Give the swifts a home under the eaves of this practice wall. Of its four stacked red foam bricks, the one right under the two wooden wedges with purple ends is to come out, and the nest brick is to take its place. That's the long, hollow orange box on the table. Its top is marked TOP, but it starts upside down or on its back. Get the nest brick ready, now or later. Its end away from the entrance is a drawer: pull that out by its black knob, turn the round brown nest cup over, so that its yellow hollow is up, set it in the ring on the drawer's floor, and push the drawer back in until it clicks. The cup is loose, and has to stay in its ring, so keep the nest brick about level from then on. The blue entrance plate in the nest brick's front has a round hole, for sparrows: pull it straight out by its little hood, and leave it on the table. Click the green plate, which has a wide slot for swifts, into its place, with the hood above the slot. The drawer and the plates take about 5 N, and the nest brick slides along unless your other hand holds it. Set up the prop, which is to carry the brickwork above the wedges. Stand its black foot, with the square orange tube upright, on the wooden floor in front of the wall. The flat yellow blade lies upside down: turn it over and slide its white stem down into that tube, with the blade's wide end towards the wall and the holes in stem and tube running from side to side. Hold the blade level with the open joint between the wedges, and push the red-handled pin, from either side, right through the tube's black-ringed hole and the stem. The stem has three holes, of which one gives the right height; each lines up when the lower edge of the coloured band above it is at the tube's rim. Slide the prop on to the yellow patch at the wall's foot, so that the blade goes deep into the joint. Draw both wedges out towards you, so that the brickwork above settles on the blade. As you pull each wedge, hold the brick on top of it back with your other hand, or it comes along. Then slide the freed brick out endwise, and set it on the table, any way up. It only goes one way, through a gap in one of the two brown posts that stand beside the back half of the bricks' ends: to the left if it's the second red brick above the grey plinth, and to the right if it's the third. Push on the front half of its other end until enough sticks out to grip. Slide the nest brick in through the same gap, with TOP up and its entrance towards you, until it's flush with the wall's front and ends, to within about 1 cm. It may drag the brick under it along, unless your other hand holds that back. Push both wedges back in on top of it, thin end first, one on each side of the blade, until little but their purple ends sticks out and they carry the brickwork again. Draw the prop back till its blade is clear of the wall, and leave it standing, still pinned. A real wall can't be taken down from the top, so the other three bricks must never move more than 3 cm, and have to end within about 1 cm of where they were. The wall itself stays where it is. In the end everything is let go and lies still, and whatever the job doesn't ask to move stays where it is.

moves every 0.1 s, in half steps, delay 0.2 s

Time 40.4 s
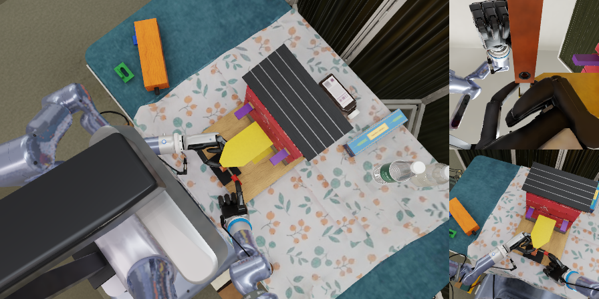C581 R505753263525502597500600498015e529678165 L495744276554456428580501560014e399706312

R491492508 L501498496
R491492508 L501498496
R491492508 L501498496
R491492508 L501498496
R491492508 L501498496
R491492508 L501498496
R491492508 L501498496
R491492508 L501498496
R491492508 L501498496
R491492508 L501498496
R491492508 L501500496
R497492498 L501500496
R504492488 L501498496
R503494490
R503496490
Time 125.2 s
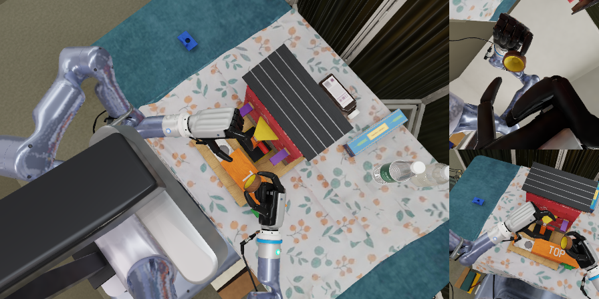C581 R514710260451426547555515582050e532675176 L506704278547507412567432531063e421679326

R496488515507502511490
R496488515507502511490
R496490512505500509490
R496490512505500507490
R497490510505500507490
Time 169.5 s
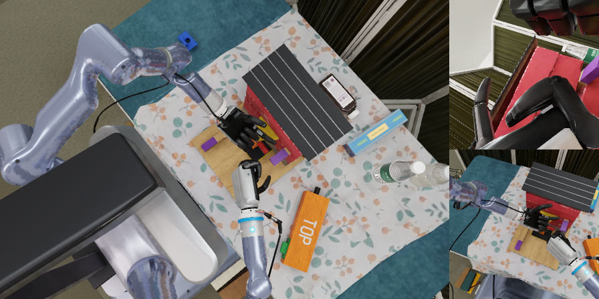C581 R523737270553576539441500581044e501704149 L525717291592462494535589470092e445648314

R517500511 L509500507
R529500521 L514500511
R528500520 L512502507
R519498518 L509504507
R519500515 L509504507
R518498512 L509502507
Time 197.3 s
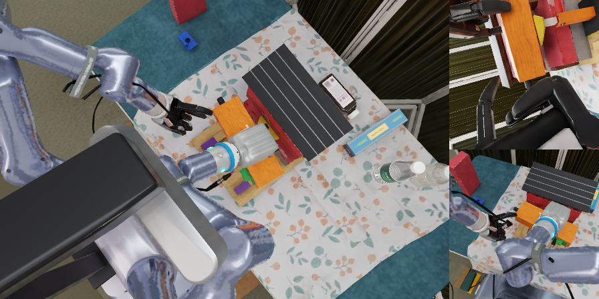C581 R512715287479591536587500550076e506639231 L485715302593524529472596508069e409613313

L510500475488500498500
L512500476488500498500
L509500482490500500500
L508500486493500499500
L506502487493500499500
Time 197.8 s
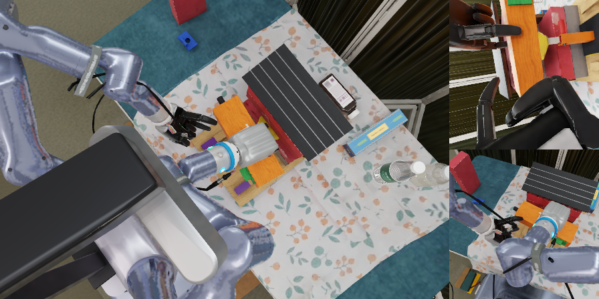C581 R512715288479591536587500550076e505639231 L487714296593525526474597499069e410615315

L506502487493500499500
L507502488493500499500
L507500488494500498500
L503500493
hold
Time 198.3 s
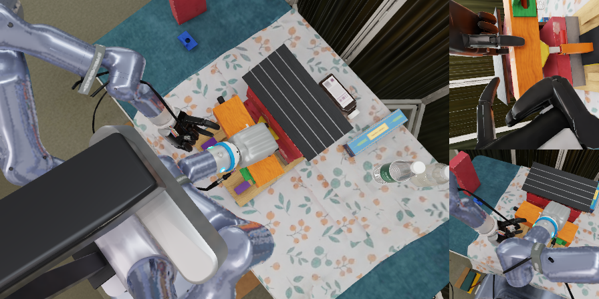C581 R512715288479591536587500550076e506639231 L489714293594526524475597494069e411617316

hold
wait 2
L519510505
L534516509
L531512509
L523510506497500500500
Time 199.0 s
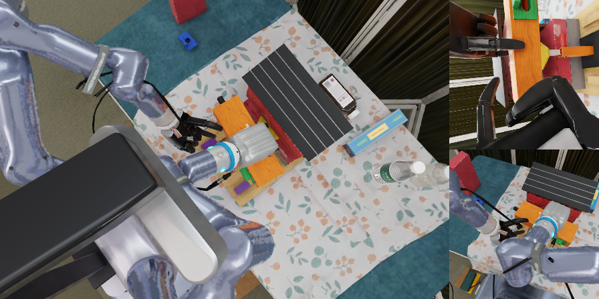C581 R512715288479591536587500550076e506639231 L492716293594525524476597493069e413618317

L523510506
L521508506
L516506505
L510504503
L510504503
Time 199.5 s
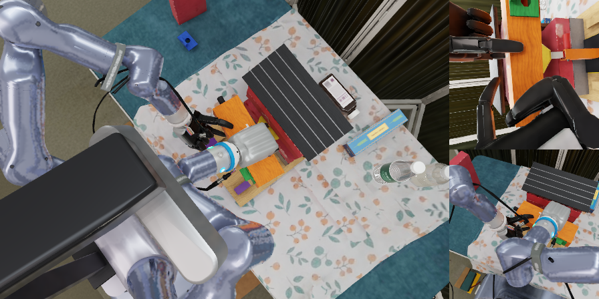C581 R512715288479591536587500550076e506639231 L498718295594526524476597492069e418622319

L512504504
L515502504
L513504503
L509502502
L503500502500500500460
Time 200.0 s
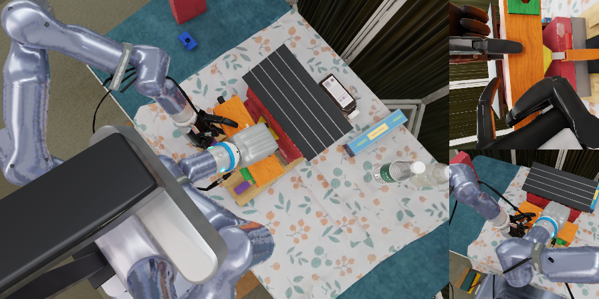C581 R512715288479591536587500550076e506639231 L501719295594526524476597492069e420624319

L502500501501500498460
L500500500500500500460
L500500500500500500460
L499500502500500500460
L500500500500500500460
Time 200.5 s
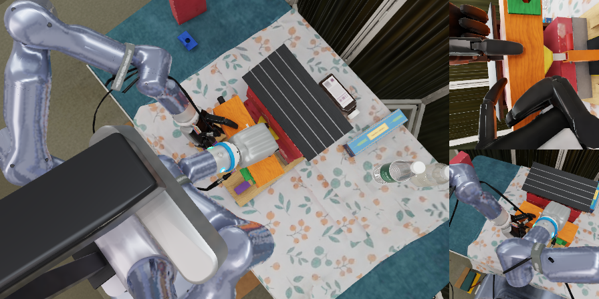C581 R512715287479591536587500549076e506639231 L501719295594526524476597492050e420624319

hold
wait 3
R500500500500500500529
R500500500500500500529
R500500500500500500520
R500500500500500500506
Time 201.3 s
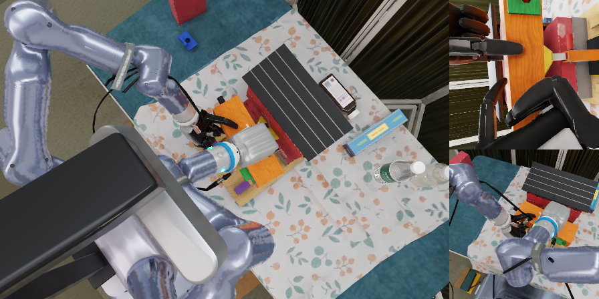C581 R512715288479591537587500550091e506639231 L501719295593526524475597492050e420624320

hold
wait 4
R503484493 L484508523500502503490
R507466485 L467518548501502506490
R511456483 L458524566501500508490
R509474489 L475514541
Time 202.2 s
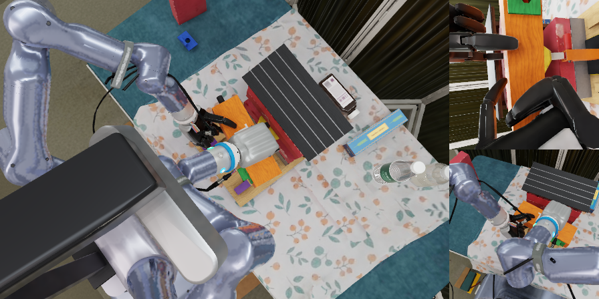C581 R512711287479591537587500550093e507637229 L498721299594527522474596493050e418626321

R515484481501500506500 L476512540499498504490
R521486471500496510500 L467516551498500506490
R529480467500496510500 L459524564499498507490
R517488478501498506500 L473516540
R522498472503496510500 L476516537499498504490
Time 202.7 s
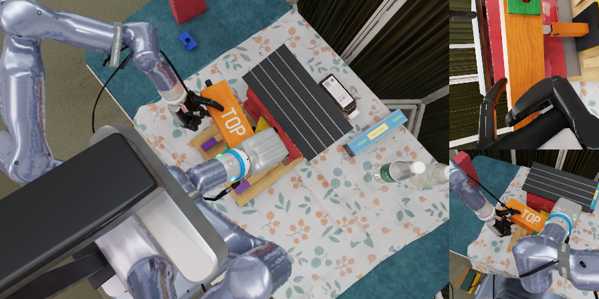C581 R516706281474590536585504552093e513632219 L490725312593532521469595493050e412629325

R529506457502492517500 L468518549501500506490
R545506447501494518500 L460524563499498507490
R528504468501496511500 L474516538
R526512467504494514500 L479518539
R529520457505488519500 L476522550500498503490
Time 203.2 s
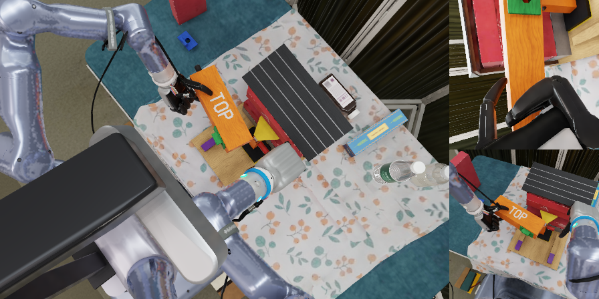C581 R524706272464586535582512556093e523630200 L482730323591535521465594493050e408634328

R545526444507492521500 L468528566501494506490
R526516467506496515500 L479518539
R524522476507496513500 L483518540
R526532477512492517500 L482522552500498500490
R540544466512494520500 L476528568502492501490
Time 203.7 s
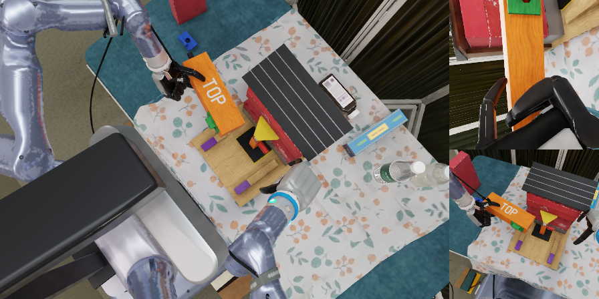C581 R530711264448578535574520565093e528632179 L478734334591537521464593493049e406639330

R526528477507496513500 L486518540
R525532492511498512500 L493516541501494498490
R527544498517494514500 L496520556501494496490
R536558490517496517500 L495526570501490496490
R532560498520496516500 L509522566498488493490
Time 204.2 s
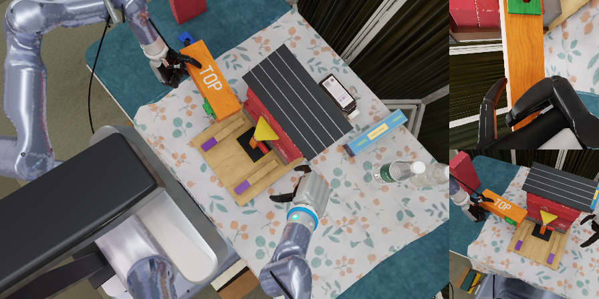C581 R538720259437567539567522571093e529641165 L475740349590535526466594494049e407647332

R529560505524496514500 L522516562497488490490
R525556507521498512500 L525512556497488490490
R522560510524500512500 L539510534497492490490
R520564516530500511500 L553508520497494490490
R512556510524500509500 L548504507498496493490
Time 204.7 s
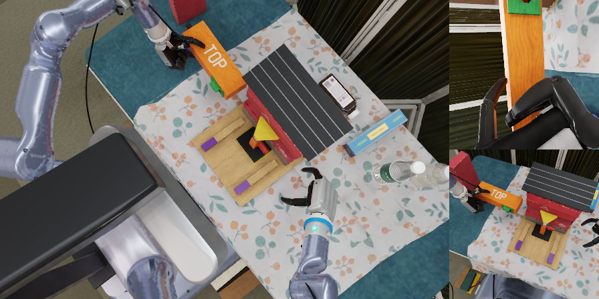C581 R546734261429551549563514577093e529659159 L480744364590528534473596491049e412659332

R508556512525502507500 L522500502
R509560517531502507500 L504500498
R504550511521504506500
R496542512519504502500
R496536517522504502500
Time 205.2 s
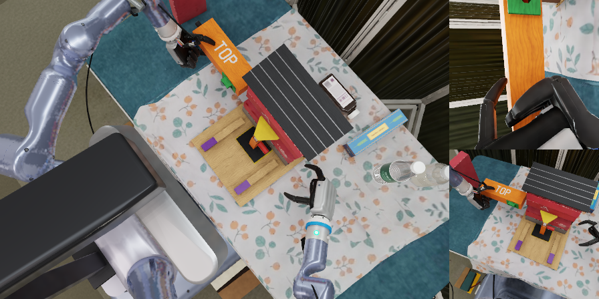C581 R550749264428535560564501577093e526681160 L486745365590526535476597490049e419665330

R496542512519506505500
R497522507512502502500
R493516509509502502500
R493514512509502502500
R489516514509502502500
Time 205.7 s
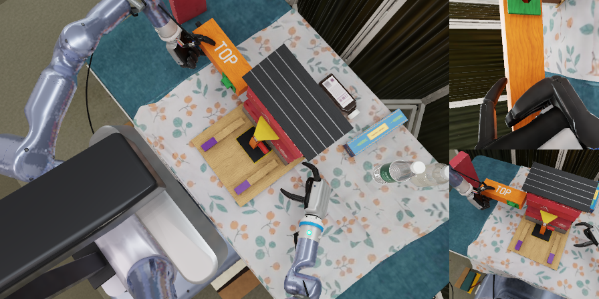C581 R549756267430525567567490574093e521694165 L486745365590526535476597490049e419665330

R490512512507502501500
R494506508
R494502508
R494500511
R490500512
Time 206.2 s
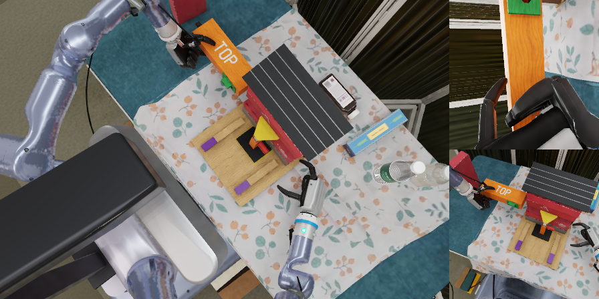C581 R548758269430522568567488573093e518698167 L486745365590526535476597490049e419665330

R491500511
R496500505
hold
hold
hold
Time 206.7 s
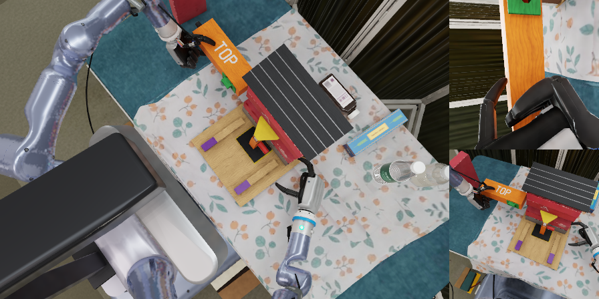C581 R546758271430522568567488573093e518699167 L486745365590526535476597490049e419664330

L509498489
L515498478
L512498482
L507498488
L507498491
L507498491
L507500495
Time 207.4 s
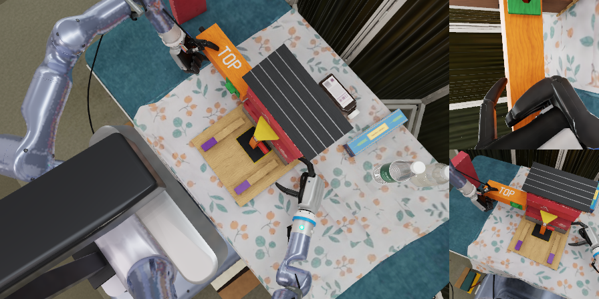C581 R546758271430522568567488573093e518699167 L489744359590526535476597489049e417661331

L507500495
L509500492
L506498492
hold
hold
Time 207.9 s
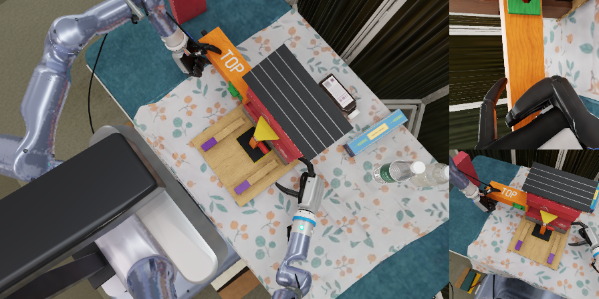C581 R546758271430522568567488573093e518699167 L491744357590526535476596489049e416660331

L499500504
L499500504
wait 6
L509502489
L516502480
L520504472
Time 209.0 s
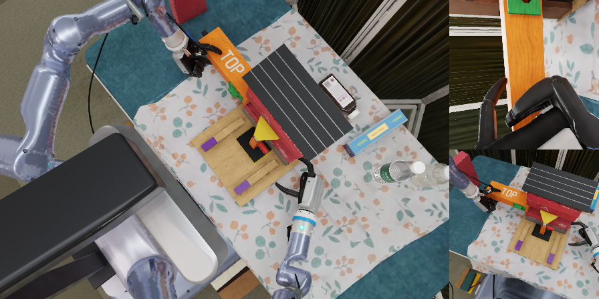C581 R546758271430522568567488573093e518699167 L491744357590526536476597490049e417659331

L518504474
L523502468
L529500457
L533500452
L533502452
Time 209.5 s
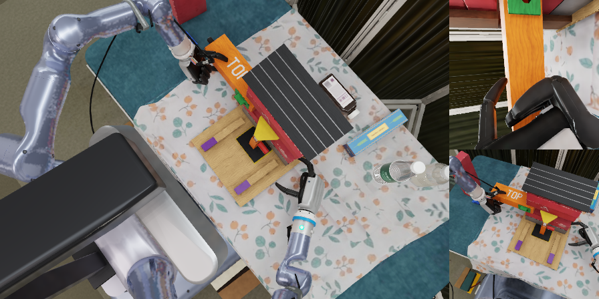C581 R546758271430522568567488573093e518699167 L497745349590526536476597490049e418657331

L533500455
L533500452
L531500455
L526502462
L521502468
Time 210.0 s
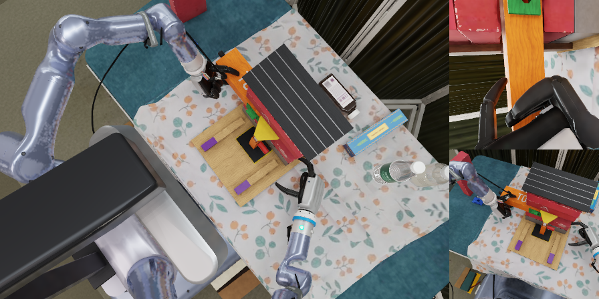C581 R546758271430522568567488573094e518699167 L505745339590526536476597490049e422655329

L512502479
L509504482
L511504480
L512502479
L509502482
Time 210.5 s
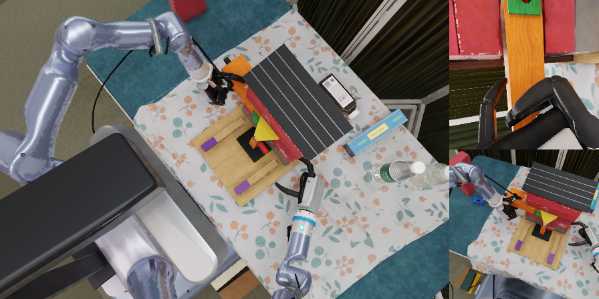C581 R546758271430522568567488573094e518699167 L509745334590526536476597490049e425654328

L508504483
L509504482
L508502483
L504502488
L501504493
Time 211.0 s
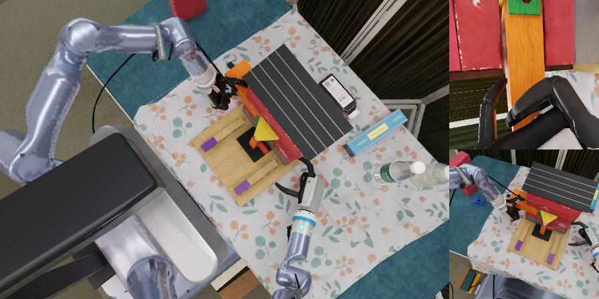C581 R546758271430522568567488573094e518699167 L511745331590526536476597490049e427654327

L499504494
L499502494
L499502494
L499504494
hold
hold
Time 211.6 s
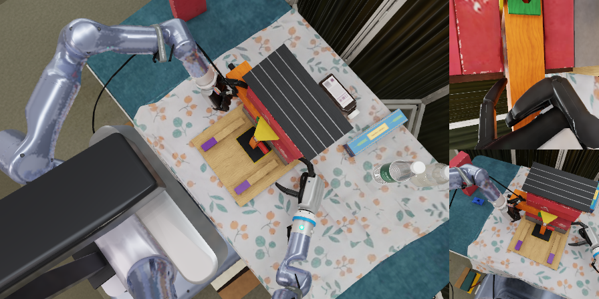C581 R546758271430522568567488573094e518699167 L511745330590526535476597490049e427653327

hold
hold
L500500500499500502536
L500500500499500502536
L502498501500500500527
L500500500500500500508
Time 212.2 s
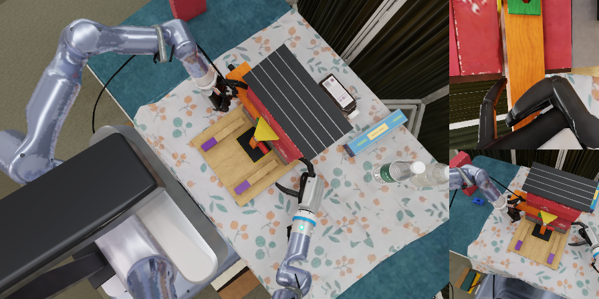C581 R546758271430522568567488573094e518699167 L511745330590526535476596490069e427654327

hold
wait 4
L474502507
L449504513
L436498528502502494500
L439488538503504490500
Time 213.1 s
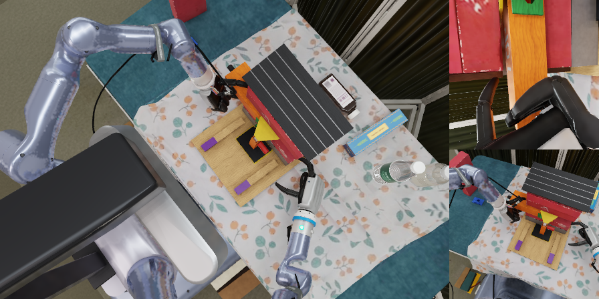C581 R546758271430522568567488573094e518699167 L505745331590526534476597490073e422653329

L458488533502500491500
L471490533503500490462
L475488534506504487462
L470490540504500488484
L482494526502500491500
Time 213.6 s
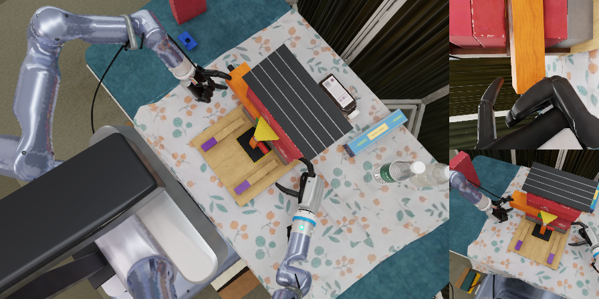C581 R546758271430522568567488573094e518699167 L496743339593517532485599493039e411653332

L498500522503500490500
L508504522504500488500
L508508519503498490500
L507506516503498493500
L507504513502500494500
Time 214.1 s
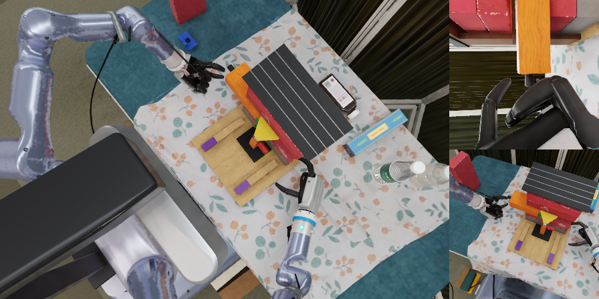C581 R546758271430522568567488573094e518699167 L495743345595507531494600497039e404657333

L507504513502500494500
L506506512502500494500
L504506511502500494500
L504504508
L502502504
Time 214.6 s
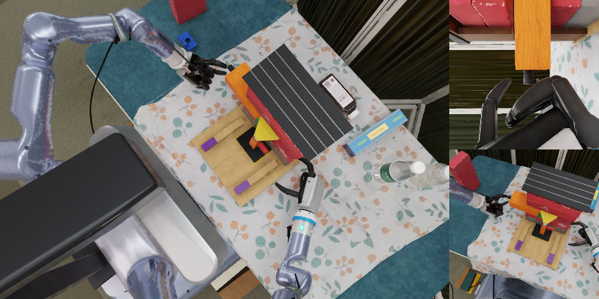C581 R546758271430522568567488573094e518699167 L496744348595501531499600499039e403661333

hold
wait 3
L512504502499502494500
L522508505498502493500
L522506507
L522502507
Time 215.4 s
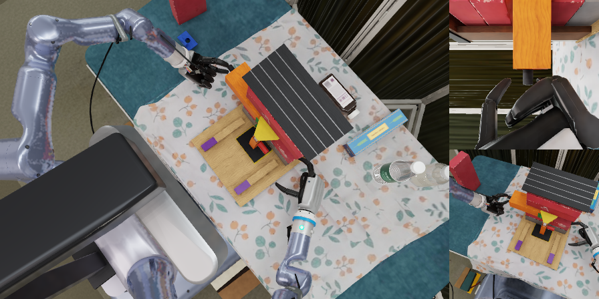C581 R546758271430522568567488573094e518699167 L499745349595498530502600499039e404664333

L515498504500500500462
L504500498500500500462
L500500497500500500489
L498500499500502500489
L499500502500502500489
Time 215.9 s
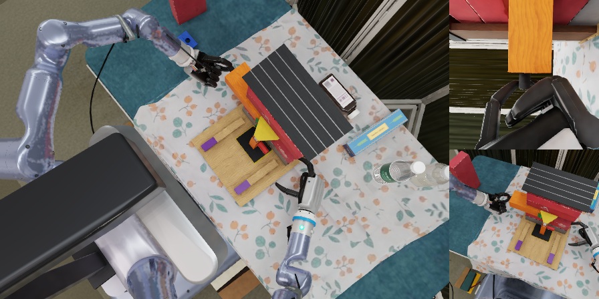C581 R546758271430522568567488573094e518699167 L502745350595498531503600499015e407666332

L499500489500494500490
L500500474500488500490
L508498461503490502490
L518496458503492502490
L532494451
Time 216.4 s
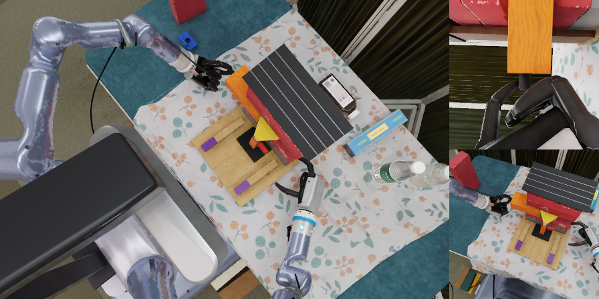C581 R546758271430522568567488573094e518699167 L502745346592499539502600498015e407663333

L532496457504504501490
L523496475504504501490
L521496481503508500490
L521498483502506501490
L523498480
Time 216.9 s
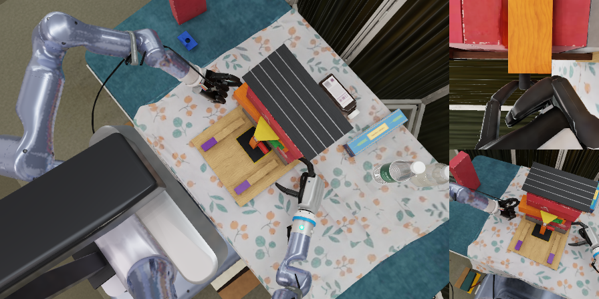C581 R546758271430522568567488573094e518699167 L508745338592499538501600499015e414657332

L522498482502506501490
L512498492
L509498495
L512498494503504500490
L515498491503506500490
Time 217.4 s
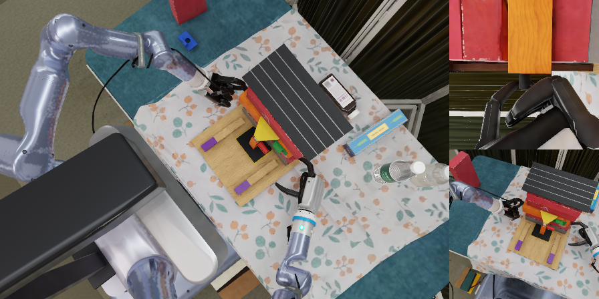C581 R546758271430522568567488573094e518699167 L512744334593500536500600499015e417657331

L515500491500506500490
L515500491500506500490
L509500495
L505498497
hold
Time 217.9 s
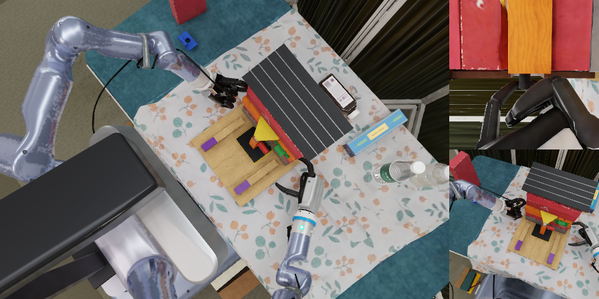C581 R546758271430522568567488573094e518699167 L515744333594500533500600500015e419659330

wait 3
L504500501
L509500502
L507500501
hold
hold
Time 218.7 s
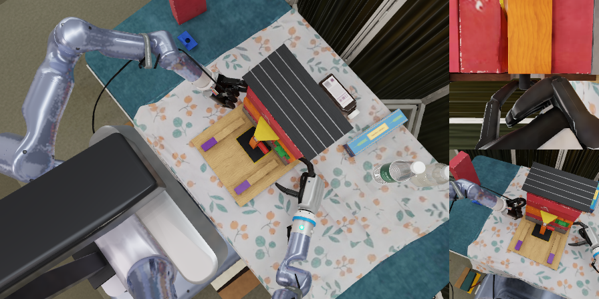C581 R546758271430522568567488573094e518698167 L516744332595500532500600500015e420659330

hold
R513500480500500497500 L500498500500500500526
R527500460499498494500 L500498500500500500526
R522506459497496482460 L470500502500500500516
R504508473496492473460 L442500502499498502505
R487502487498490470470 L440508498490494500510
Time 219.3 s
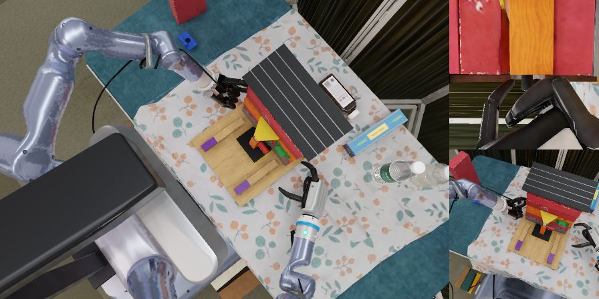C581 R550759265431527567566484574077e518698166 L515744332595499532501600499029e418659331

R485502490496490466489 L455510489481490498510
R482502493496492466500 L465514480471486498506
R483504492496492466500 L474516472467484497500
R481506492496492466500 L477518468464482497500
R479506494496490466500 L476518466464482497500
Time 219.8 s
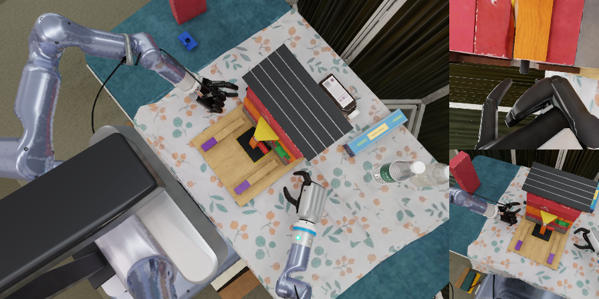C581 R546760263437550560551469580044e515699161 L504746329591504541503598482035e407663332

R477504497496490466500 L475518467463482496500
R478502498497490465500 L478518467463484496500
R476504498498490468500 L478516470464482497500
R476504498496490466500 L478516470464482497500
R474502500497490465500 L478516467464484497500
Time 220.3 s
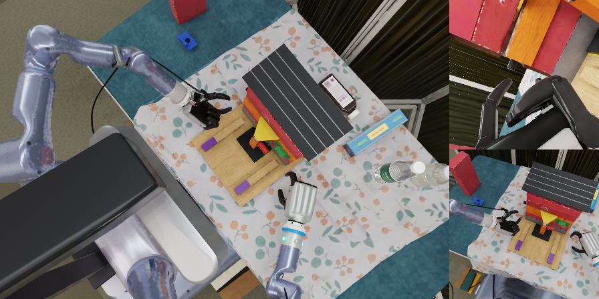C581 R541762262452571552531458585044e509703157 L499750321584516551512588453035e396674331

R473502499496490466500e469518488 L478518467463484496500
R474504497496490466500 L478518470465482495500
R476504498497490465500 L477518468464482497500
R474504497496490466500 L479514468464482497500
R473502499497490465500 L479516468464482494500
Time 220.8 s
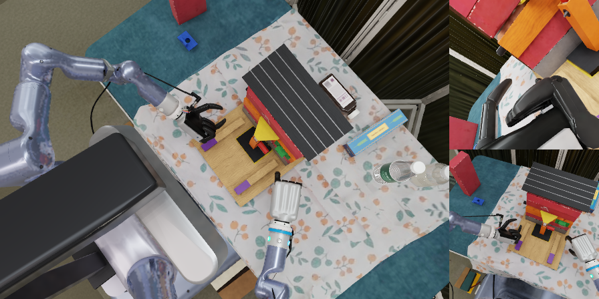C581 R535763261474585546508455589044e503706154 L494754313577530556524568431035e387686325

R473504499497488465500 L478516470464482494500
R471504498498488468500 L478518470464482497500
R468502498496488466500 L478516470464482497500
R468504498496490466500 L479516468464482497500
R470504496496490466500 L479516468465482495500
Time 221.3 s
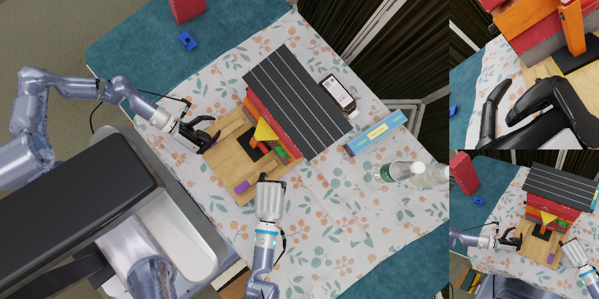C581 R528763261499591542484459590044e497709152 L489758305569545556539543418035e380697315

R470504496496490466500 L479516468464484494500
R468502498497488465500 L478516470463484496500
R467502497499488466500 L479514468464482497500
R468502495498488468500 L478516467464482497500
R468502495496488466500 L478516467463482496500
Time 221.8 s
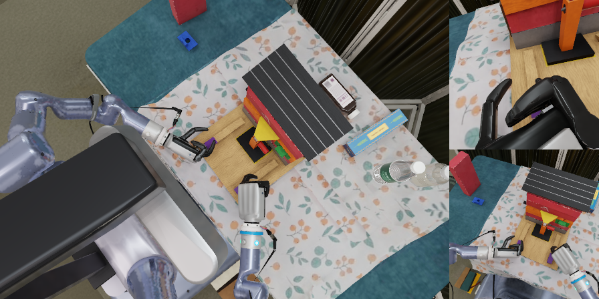C581 R520764260527587541462471588044e491710150 L483762297563561549554511417035e374706303

R470500496497488465500 L487510482478490498500
R468502495497488465500 L496502492493498499500
R471502495498490470500
R475500496497492475500
R480500497499492479500e501496493
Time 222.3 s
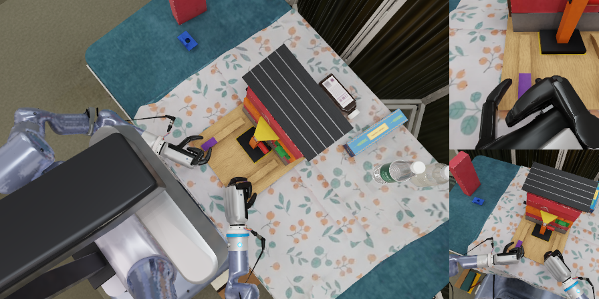C581 R514764259549576542447487584044e487711149 L481764294561566545559500419035e372709297

R487502497499496489500e508496496
R488504496499496492500
R488502496500494484500
R485502496498494483500
R485502496498494483500
